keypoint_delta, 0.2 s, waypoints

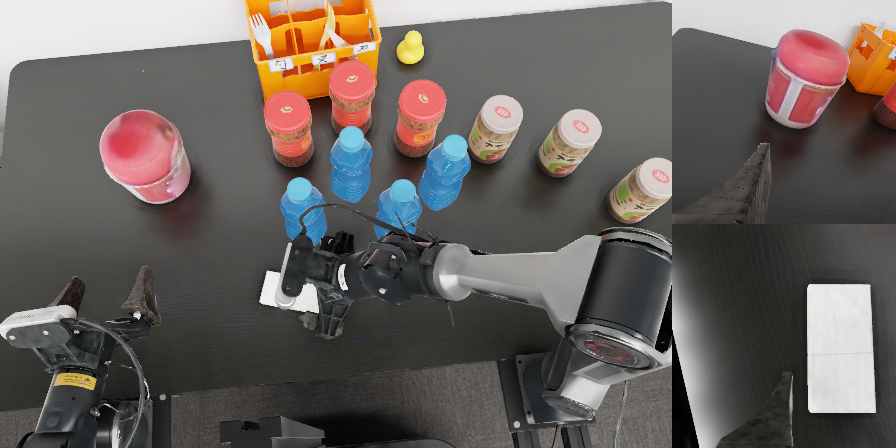R -45 847 201, -45 89 9, 19 0 98, 79. L -304 753 189, 4 32 95, 96 -28 5, 100. Camera 895, -1 94 34, 100 1 0

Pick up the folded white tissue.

R498533499499501507500500498 L500500500
